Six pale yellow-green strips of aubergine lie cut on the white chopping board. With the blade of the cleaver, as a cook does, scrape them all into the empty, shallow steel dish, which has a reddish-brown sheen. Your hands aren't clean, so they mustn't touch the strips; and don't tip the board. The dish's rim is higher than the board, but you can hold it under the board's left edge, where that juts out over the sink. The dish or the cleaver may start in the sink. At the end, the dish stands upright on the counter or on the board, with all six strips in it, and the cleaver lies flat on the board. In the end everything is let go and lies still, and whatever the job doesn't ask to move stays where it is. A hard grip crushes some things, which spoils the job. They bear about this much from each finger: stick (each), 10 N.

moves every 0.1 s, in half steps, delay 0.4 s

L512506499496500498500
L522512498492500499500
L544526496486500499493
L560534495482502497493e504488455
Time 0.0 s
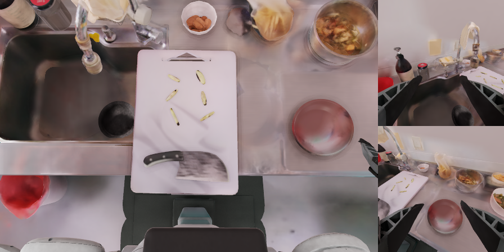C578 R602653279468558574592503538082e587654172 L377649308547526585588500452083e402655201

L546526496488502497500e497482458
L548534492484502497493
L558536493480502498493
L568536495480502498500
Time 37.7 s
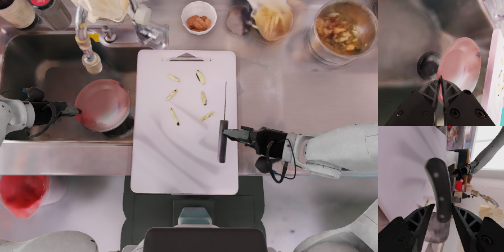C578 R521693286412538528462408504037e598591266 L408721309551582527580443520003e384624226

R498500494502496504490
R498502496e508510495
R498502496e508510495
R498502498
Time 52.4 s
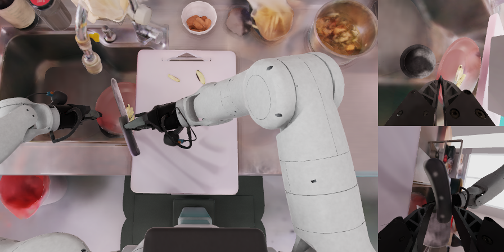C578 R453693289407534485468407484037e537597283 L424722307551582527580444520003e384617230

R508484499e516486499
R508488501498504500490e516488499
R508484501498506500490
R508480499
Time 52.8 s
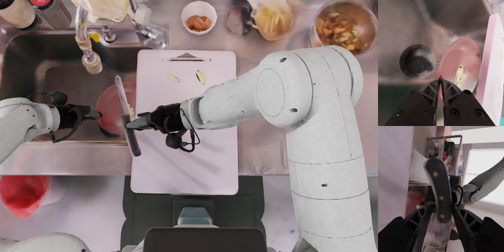C578 R455689288407534490467407486037e539591283 L424722307551582527580443520003e384617230

R508482499500504500490
R508486501500506500490
R506488502
R506488502500504500490
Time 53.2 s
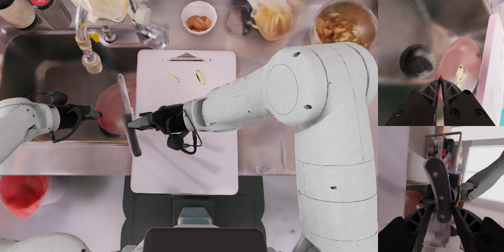C578 R457685288406534493467407487037e542587282 L425722307551582527580443520003e384617230

R506488502
R506490502500504498490
R504492502
R504492502500504500490
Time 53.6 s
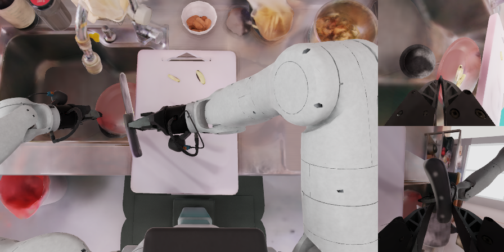C578 R458682288406534495467406488037e543584281 L425722307551582527580443520003e384617230

R504494502
R504494502
R502494502
R502494502498504500490
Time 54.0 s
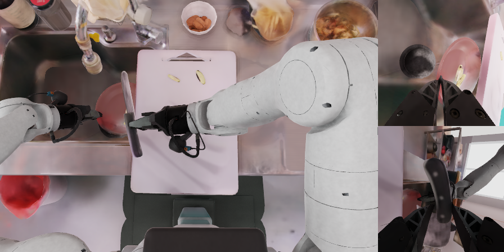C578 R459680287406534497466407488037e544582280 L425722307551582527580443520003e384617230

R502496502
R504496502
R504496504
R504496502
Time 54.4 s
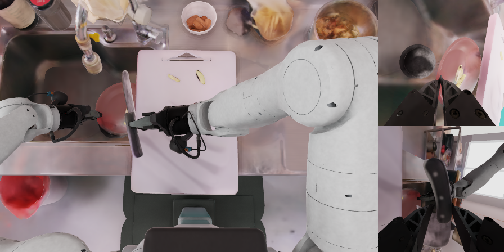C578 R460678287406534498466407489037e545580280 L425722307551582527580443520003e384617230

R504496502500504500490
R504496502
R502496502
R502494502
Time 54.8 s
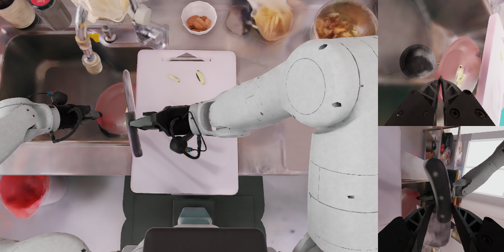C578 R460677287406534499466406489037e545580280 L425722307551582527580443520003e384617230

R502496502
hold
hold
hold
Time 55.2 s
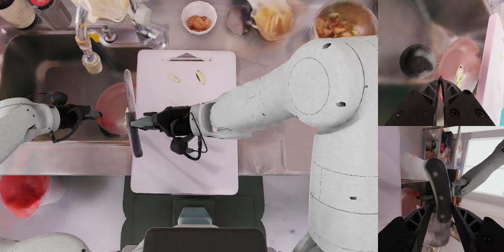C578 R461676287406534500466406490037e546579280 L425722307551582527580443520003e384617230

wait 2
R509498509500502500490e512500501
R535498531502506502490e543506505
R569502559502510506490e579518508
R609514578502516504490e611530503
R636528575502520502490e628538492
R657546560500520500490e633546479
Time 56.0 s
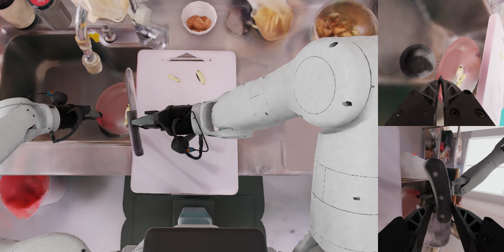C578 R462675289406533502467406490037e550579279 L425722307551582527580443520003e384617230

R664560537498520496490e626550468
R652564516498520494490e609546459
R620556498496514494490e583538461
R576538492496508496490e548526474
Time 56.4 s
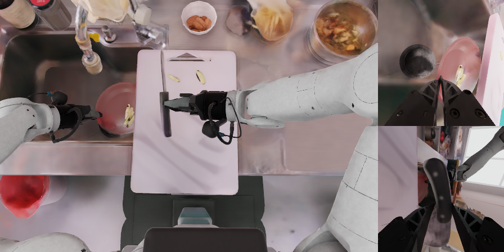C578 R485678302406531512468406491037e571584278 L425722307551582527580443520003e384617230

R530516498e517510491
R506504498
hold
hold
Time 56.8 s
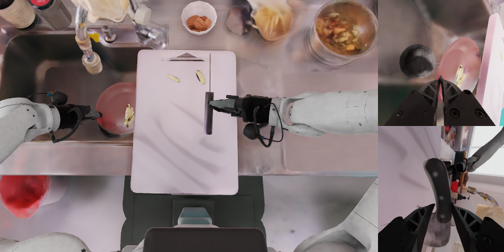C578 R513690305408534521465407497037e591592272 L425722307551582527580443520003e384617230

hold
R500512498 L501500512
R500522498 L500500524
R498518498 L500498522
R496518500 L498498524
R498524500 L498500526
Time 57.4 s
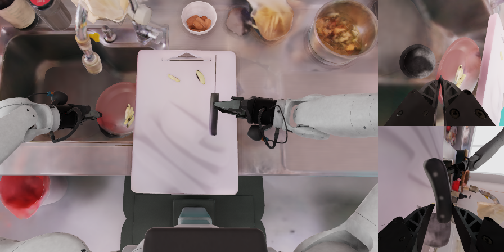C578 R515691305409534522464407498037e593594271 L425723307551582526580443520003e384617230

R498520498 L498498522
R498510498e485506511 L500498522
R496504500e483502511 L498500528
R500508500 L500498524
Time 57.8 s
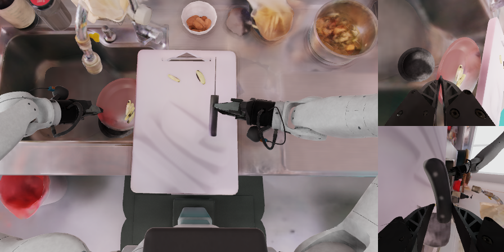C578 R515695305409534522464407498037e593597272 L425723312551582526580443520003e385618233

R490504501 L499498518
R476500500 L497500514
R468498499 L497500516
R468500497 L497498516
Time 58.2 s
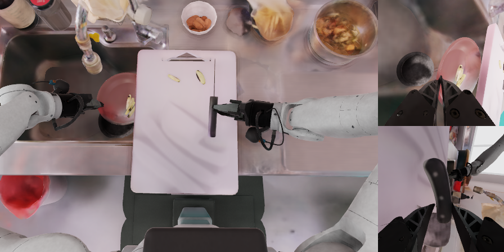C578 R515697305409534522464407498037e590599274 L425722316551582526580443520003e386620236

R474500498e475498514 L499498514
R472500498e471498516 L499498514
R472500496 L499498516
R470500496 L499498518
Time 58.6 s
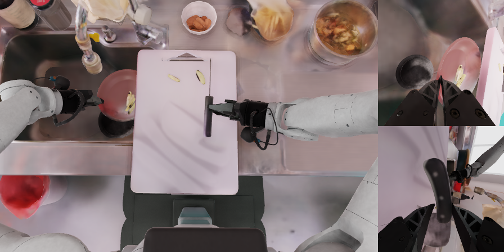C578 R511698305409534522464407497037e588599275 L425723319551582526580443520003e387621238

R468500499 L499498518
R474500498 L499498514
R474500498 L499498514
R470502498e469498515 L499498514
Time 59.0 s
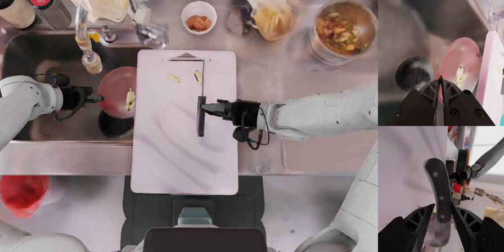C578 R506698305409534522464407497037e584599277 L425723322551582526580444520003e388622240

R468500497e463498515 L499498516
R469500494 L499498516
R476500498 L499498514
R474500498 L499498508
